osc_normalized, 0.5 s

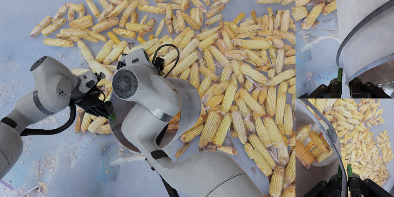R 581 -42 574, 61 -22 -76, 73 -24 64, 9. L 459 135 430, -9 -57 -82, -4 -82 57, 11. Camera 75 -60 1332, 47 6 -88, 12 -99 0

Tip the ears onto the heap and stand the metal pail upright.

[0.300, 0.152, 0.064, -0.195, -0.209, 0.318, 0.99, 0.303, -0.154, -0.118, -0.189, -0.184, 0.298, 1.00]
